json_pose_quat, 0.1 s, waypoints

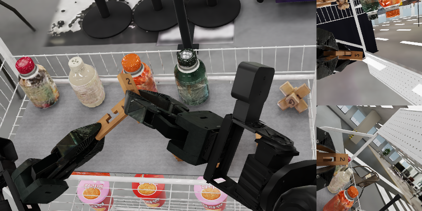R 542 -7 208, 58 81 -11, 54 -48 -69, 24. L 501 66 166, 51 -77 38, -37 20 91, 8. Camera 151 -202 733, 56 24 -79, 14 -97 -19
{"right": {"position": [0.542, -0.007, 0.208], "rotation": [0.504, -0.741, -0.068, -0.439], "gripper": 0.024}, "left": {"position": [0.501, 0.066, 0.166], "rotation": [0.769, 0.545, 0.106, 0.317], "gripper": 0.008}}

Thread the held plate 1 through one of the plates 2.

{"right": {"position": [0.544, -0.005, 0.201], "rotation": [0.588, -0.741, -0.031, -0.323], "gripper": 0.000}, "left": {"position": [0.500, 0.064, 0.166], "rotation": [0.770, 0.545, 0.105, 0.315], "gripper": 0.000}}
